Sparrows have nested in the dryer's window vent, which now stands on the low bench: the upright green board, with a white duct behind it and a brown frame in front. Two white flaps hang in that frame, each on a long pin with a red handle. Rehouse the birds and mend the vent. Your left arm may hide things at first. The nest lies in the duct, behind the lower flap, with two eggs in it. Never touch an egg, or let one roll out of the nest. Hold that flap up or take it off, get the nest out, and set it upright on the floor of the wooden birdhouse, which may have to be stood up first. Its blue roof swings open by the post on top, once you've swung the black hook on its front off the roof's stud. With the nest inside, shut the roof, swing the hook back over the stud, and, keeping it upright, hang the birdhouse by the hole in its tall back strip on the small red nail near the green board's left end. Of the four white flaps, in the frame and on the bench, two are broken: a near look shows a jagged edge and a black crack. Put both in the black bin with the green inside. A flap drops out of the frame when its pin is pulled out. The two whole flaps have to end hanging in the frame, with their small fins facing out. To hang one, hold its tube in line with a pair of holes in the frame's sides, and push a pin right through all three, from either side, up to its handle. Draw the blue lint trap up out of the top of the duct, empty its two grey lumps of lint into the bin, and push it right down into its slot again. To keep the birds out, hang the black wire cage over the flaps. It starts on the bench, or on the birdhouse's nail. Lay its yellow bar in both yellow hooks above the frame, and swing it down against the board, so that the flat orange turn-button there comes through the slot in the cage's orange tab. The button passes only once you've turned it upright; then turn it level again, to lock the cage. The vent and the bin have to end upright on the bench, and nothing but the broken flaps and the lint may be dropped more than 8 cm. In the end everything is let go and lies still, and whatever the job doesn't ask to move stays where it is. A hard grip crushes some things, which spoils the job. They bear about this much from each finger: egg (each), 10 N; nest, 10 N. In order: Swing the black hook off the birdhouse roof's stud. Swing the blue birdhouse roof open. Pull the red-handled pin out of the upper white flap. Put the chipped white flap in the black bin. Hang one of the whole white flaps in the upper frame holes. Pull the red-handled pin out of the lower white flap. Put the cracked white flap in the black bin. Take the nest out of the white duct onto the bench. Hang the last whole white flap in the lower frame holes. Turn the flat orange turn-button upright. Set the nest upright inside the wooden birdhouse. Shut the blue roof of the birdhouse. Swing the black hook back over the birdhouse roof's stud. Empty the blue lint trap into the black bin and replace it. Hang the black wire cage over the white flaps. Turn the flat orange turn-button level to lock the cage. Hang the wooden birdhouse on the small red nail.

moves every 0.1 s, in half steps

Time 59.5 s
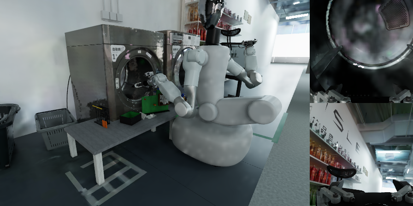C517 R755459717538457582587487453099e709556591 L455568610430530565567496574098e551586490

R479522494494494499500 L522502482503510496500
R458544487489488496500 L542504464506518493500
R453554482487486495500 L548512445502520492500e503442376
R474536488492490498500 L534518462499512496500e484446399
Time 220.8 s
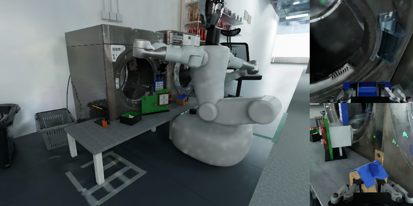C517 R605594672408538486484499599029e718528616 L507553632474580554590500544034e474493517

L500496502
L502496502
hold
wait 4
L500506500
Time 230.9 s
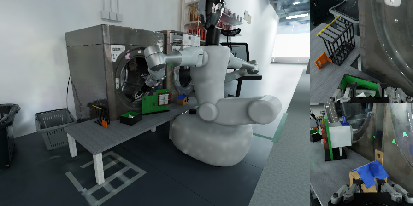C517 R605594672408538486484499599029e718528616 L451590554433574513519500598043e498505458

L451534471501488515500
L451534469501486516500
L449534471500486518500
L456534475499488514500
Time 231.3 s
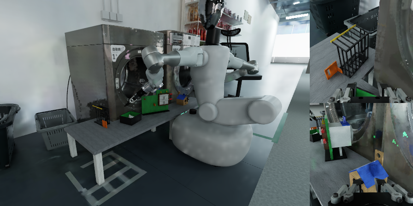C517 R605594672408538486484499599029e718528616 L440595547423564507508500600043e495506462

L454534476499488516500
L446532476500486520500
L461530484499490514500
L466526489497492514500e479526534
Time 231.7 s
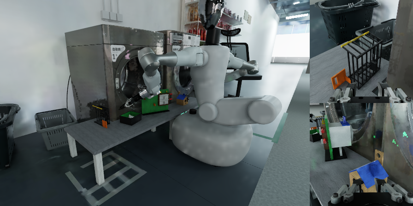C517 R605594672408538486484499599029e718528616 L429599543415553499499499600043e490508468

L464522488499490516500e479530534
L477536485498490512500
L486530491497494505500
L486518499499496506500
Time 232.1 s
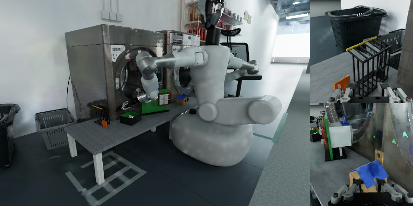C517 R605594672408538486484499599029e718528616 L423602540411545493492499600043e487513474

L484510497498494508500
L488512498499496506500
L489510502499498504500e501524506
L490510498499498506500e504528501
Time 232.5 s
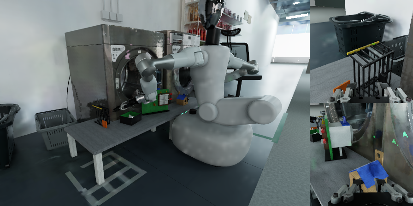C517 R605594672408538486484499599029e718528616 L419602540409540490488498599043e485515476

L496520491499496504500
L499524487498496502500
L494508501
L497504504
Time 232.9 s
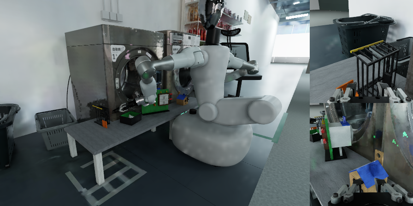C517 R605594672408538486484499599029e718528616 L418605538408538487486499599043e485518477

L501502504e502512498
L501502504e502512498
L504506499
L503506496
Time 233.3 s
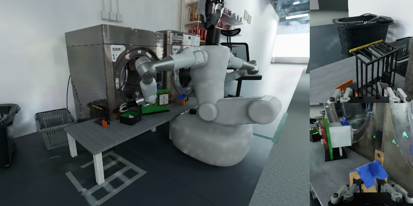C517 R605594672408538486484499599029e718528616 L418605538408538488486499599043e486519477

hold
hold
hold
hold
L478498499
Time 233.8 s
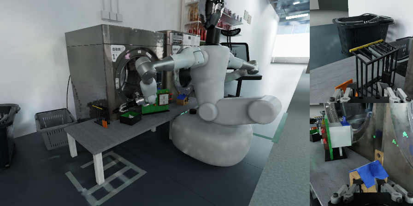C517 R605594672408538486484499599029e718528616 L418605538409539488487499599043e486519477

L462496498
L457494493
L468492495
L476496497e506512493
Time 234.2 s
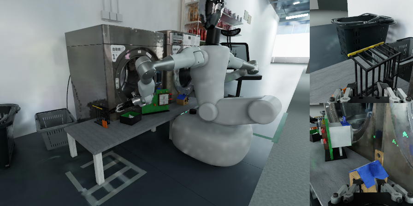C517 R605594672408538486484499599029e718528616 L411604538408538488487499599043e486519477

L478500499e508516493
L486514489
L492518488
L489506496
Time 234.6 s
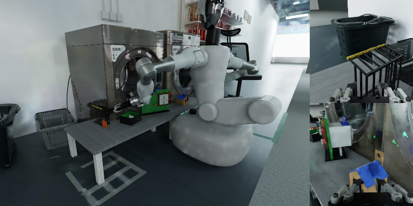C517 R605594672408538486484499599029e718528616 L407605537408538488486499599043e487520476

L488506500
L487506501
L491506502
L495502503500502502467e505512497
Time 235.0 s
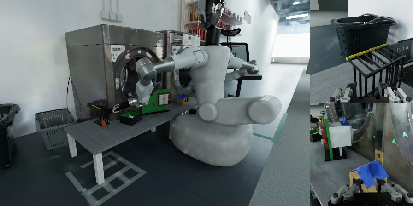C517 R605594672408538486484499599029e718528616 L404605537408538488486499599039e487521476

L499502504500502502467e505512495
L507512495498500498476
L508514493499498496481
L508512493498498498481
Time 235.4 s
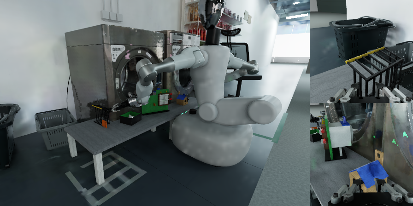C517 R605594672408538486484499599029e718528616 L404604538408537489487498599030e487522475

L508512493498500498481
L508514493
L508512493
L508512493
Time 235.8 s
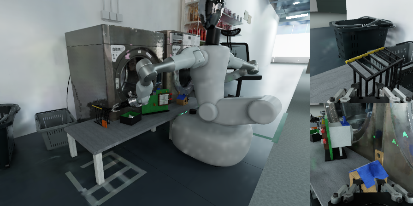C517 R605594672408538486484499599029e718528616 L404604538408536489487498599030e487522475

L508512493
L508512493
L508512493
L507512495
L507512495
L510492490
L511472486
L511454476
L508442471
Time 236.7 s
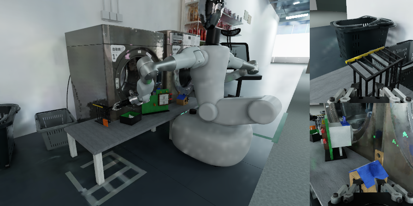C517 R605594672408538486484499599029e718528616 L407600535408538489488499599030e489518471

L516446454
L522452441
L522464445
L526466444
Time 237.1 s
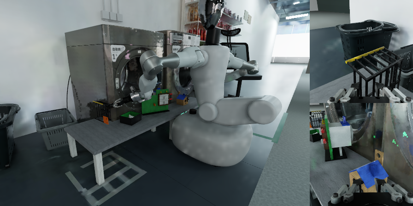C517 R605594672408538486484499599029e718528616 L411592526408538489487498599030e495511462

L532464443498502500490
L535462438
L522474452498500500490
L535476470498510498490
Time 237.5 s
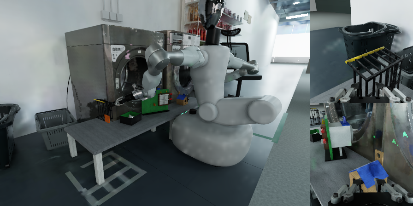C517 R605594672408538486484499599029e718528616 L417586518408538492491499600030e503502453

L555470483499522496490
L559468473499520496490
L557472479497522495490e565420464
L564474499497530493490e565418473
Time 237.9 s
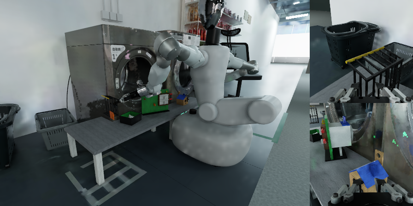C517 R605594672408538486484499599029e718528616 L428580520409541511511498599030e515490445

L549492492495518495490
L542492492495516495490
L554488526497530493490
L539488508497520495490
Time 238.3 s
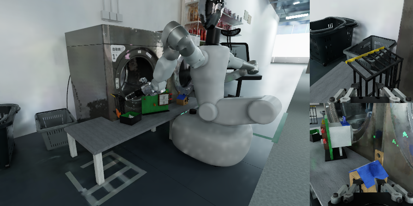C517 R605594672408538486484499599029e718528616 L438578523415545526528499596030e524480443

L536488501497518495490
L552486523499530494490
L537488510498518498490
L534490503496518497490e542472496
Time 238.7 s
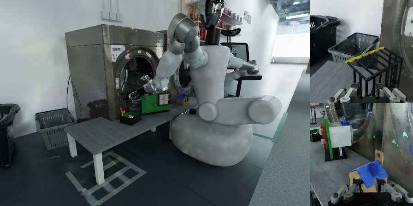C517 R605594672408538486484499599029e718528616 L447576528422548540544498590030e532472442

L554488527499530494490e547464498
L532484513498518498490
L532484511498518498490
L551484529499530494490
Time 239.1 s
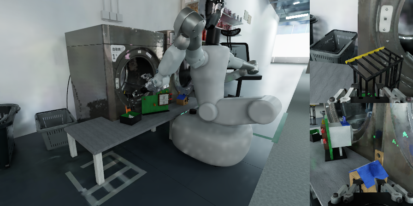C517 R605594672408538486484499599029e718528616 L456574534433551554560495580030e538467442

L532488513498520498490
L532488511496520497490
L552486527497530493490
L532488515498518498490
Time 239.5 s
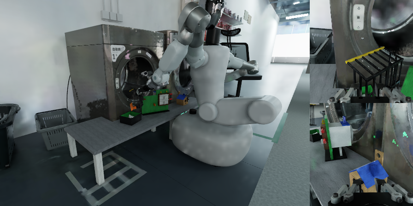C517 R605594672408538486484499599029e718528616 L465571538445554564574494567030e543461444

L532490513498518498490
L553488529499530496490
L533490517498520498490
L532490515499520496490
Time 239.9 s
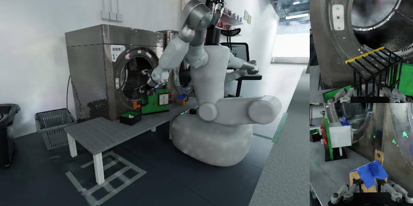C517 R605594672408538486484499599029e718528616 L472570542456555571582492556030e545459445

L551488529499532494490
L531490519498520498490
L530496521498520498490
L552496535499530494490
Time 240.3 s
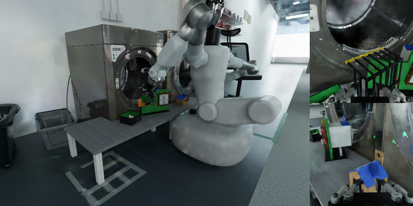C517 R605594672408538486484499599029e718528616 L483568548475557578592489537030e545458445

L537496528501522496490
L536502532501520496490
L548506545499528494490e460510504
L544506542499524494490e460510504
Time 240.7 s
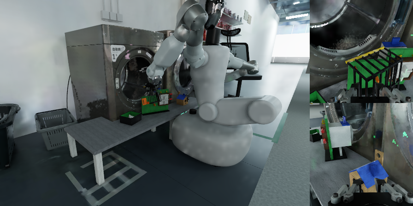C517 R605594672408538486484499599029e718528616 L491567555490558581597486521030e540460446

L542514542499522496490
L549520549501524494490
L550518555502526492490
L549524557501524494490
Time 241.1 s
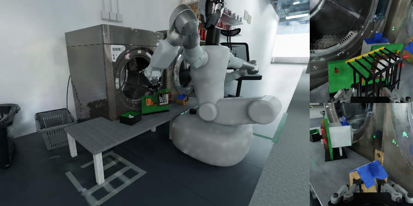C517 R605594672408538486484499599029e718528616 L499571564505559581598483506030e530465446

L547526561501524494490
L550528564502524492490
L534516544503516495490
L536516544503516495490
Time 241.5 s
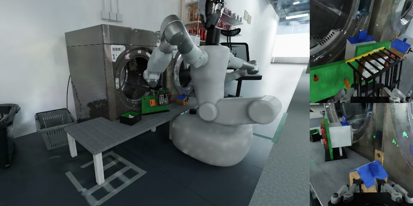C517 R605594672408538486484499599029e718528616 L506576573518559579598480493030e519476447

L537520547501518496490
L540518551503518495490
L534514542503516495490
L528512534501512496490
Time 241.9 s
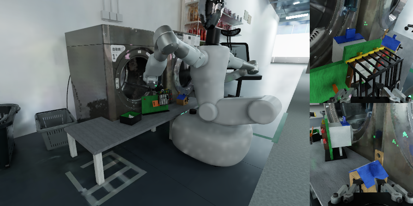C517 R605594672408538486484499599029e718528616 L512580581528558576596478482030e511486449

L523508529500510498490
L519506524502508498490
L514504521502506498490
L513504517500506498490
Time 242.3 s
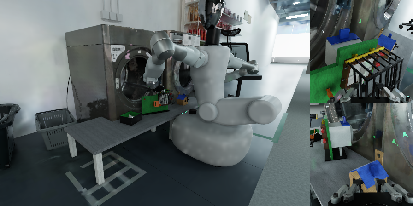C517 R605594672408538486484499599029e718528616 L515581584532558575595477477030e507492450

L513504517502506498490
L511502517
L511502515500504498490
L508502510
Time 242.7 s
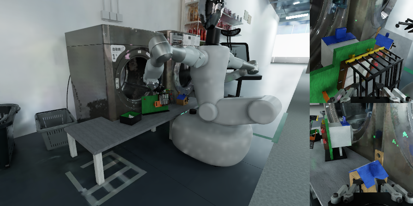C517 R605594672408538486484499599029e718528616 L517582586534558574594476475030e505495452

L504498509
L503498505
L501498504
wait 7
L497500505
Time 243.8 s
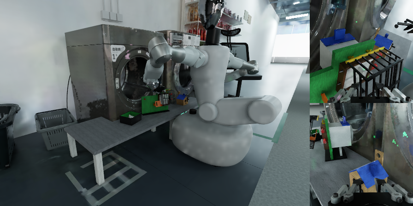C517 R605594672408538486484499599029e718528616 L517582587535558574594476474030e504497452

L496500511
L493500513500502500490
L493500515
L493500515
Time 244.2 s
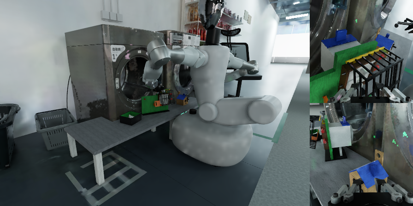C517 R605594672408538486484499599029e718528616 L516583590535558574594476474030e503500453

L495502515
L493504515
L493504515
L493504515
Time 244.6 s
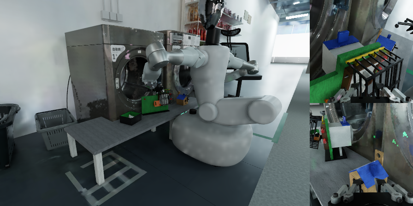C517 R605594672408538486484499599029e718528616 L515583592536558573593476474030e501503454

L496502509
L497506505
L498512502
L500512500
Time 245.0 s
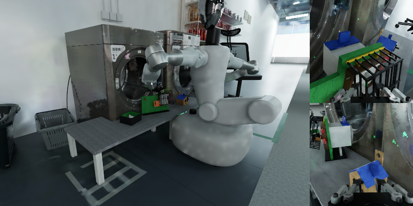C517 R605594672408538486484499599029e718528616 L514584594535558574593477473030e501504455

L500516500506500501490
L498518502511500504490
L498518500509500504490
L500500500500500500490
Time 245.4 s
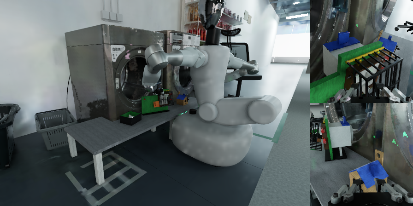C517 R605594672408538486484499599029e718528616 L514586594535554577594481471030e500505455

L500500500500500500490
L500496502
L500502500
hold
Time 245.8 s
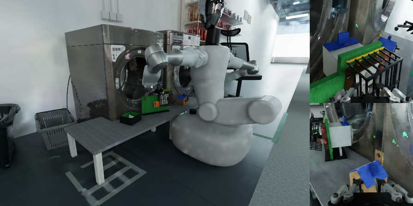C517 R605594672408538486484499599029e718528616 L514586594535554577594481471030e500505455

hold
L498504498
L498506498496498497490
L498510498498498498490
L498508500504500499490
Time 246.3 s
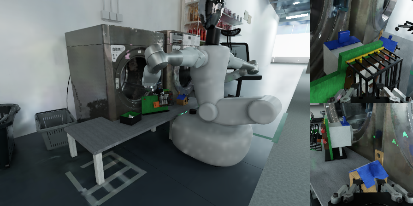C517 R605594672408538486484499599029e718528616 L514587594535553577594481471030e500505455

L498512500510500502490
L498514502513500507490
L498514502515498507490
L498514502515498507490
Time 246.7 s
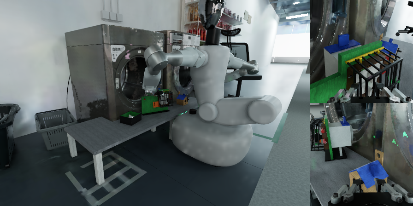C517 R605594672408538486484499599029e718528616 L514588595532547582595489469030e500505456

L498514502515500507490
L500514502515500505490
L500514502515498505490
L500514502513498505490
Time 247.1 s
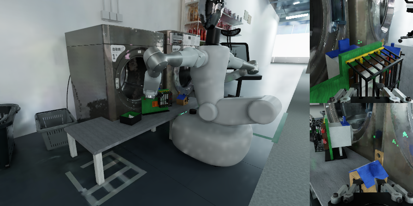C517 R605594672408538486484499599029e718528616 L513589596530538588595498469030e499507456

L500512500506500501490
L500508500
hold
hold
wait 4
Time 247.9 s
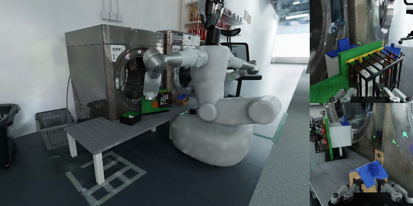C517 R605594672408538486484499599029e718527617 L513590596530537588595499469030e499508457

R487500505506488491500 L500504500500500500514
R473502511510474482500 L500504500500500500512
R464498515513468478500 L493496482500500500510
R466502515513468478500 L489490463
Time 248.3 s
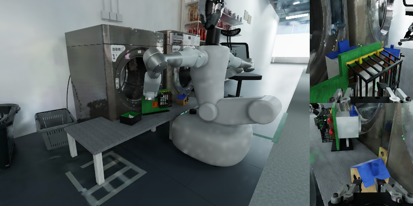C517 R600595674417549474467495594029e714522630 L513589595530535589595499468040e500507456

R467502513513470478500 L483490452
R469504514513470476500 L484490450
R467504512513468476500e438430600 L484502458502490500482
R469506512513468476500e429424598 L485516466506482501482
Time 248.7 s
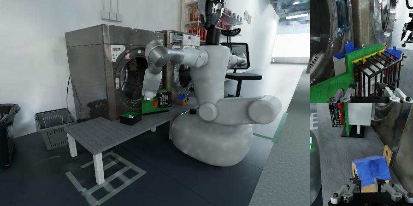C517 R594596677434565463447495585029e704511649 L509587588525533591596501473032e502500454

R467502513513468478500 L497530477504480499486
R461496519512468480500 L499532487507478497495
R464500517513468478500 L503532495509480496500
R466504515513470476500 L507536495509480496500
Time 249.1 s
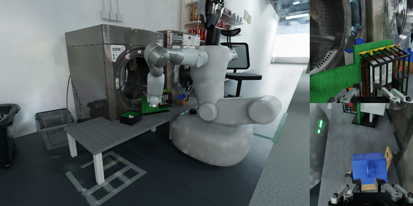C517 R588596680453577456430498571029e688500664 L506592586509527596599503489023e501502455

R480502508507482485500 L505534497509480498500
R491500502503494496500 L509534496509480498500
R504504501 L507532497509480498500
R502504500e496494501 L511534498509482496500
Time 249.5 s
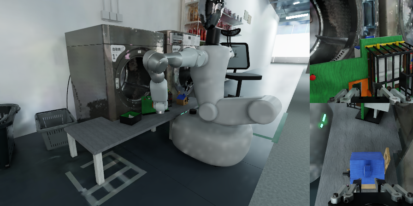C517 R586596681459580456426499567029e682497668 L505597586494519598600504505023e499510457

Re495494503 L508532500509482496500
L509534498509482496500
L509534498509482496500
L508536500509480496500
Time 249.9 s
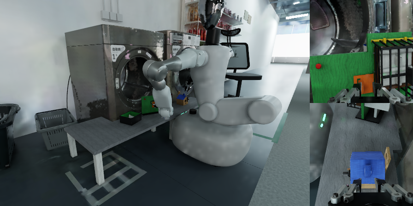C517 R586597681459580456426499567029e682496668 L503601586480511597598503520023e500521459

L508534500511480496500
L519544490508480493500
L529552477500486490500
L523538488502490492500e539546488
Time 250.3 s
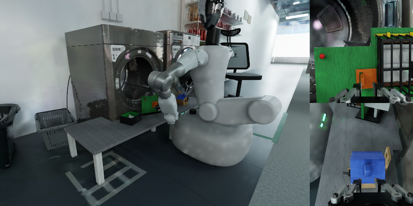C517 R586597681459580456426499567029e682496668 L503605586468506595595501532023e507534457

L503520496506488499500
L510530492505488497500
L514528493501492494500
L509522494503490496500
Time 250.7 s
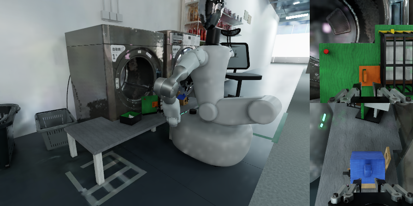C517 R586597681459580456426499567029e682496668 L503608585461502592592499539023e515542455

L503518496504488499500
L502518498505490497500
L506512499503494496500e539526492
L509510496
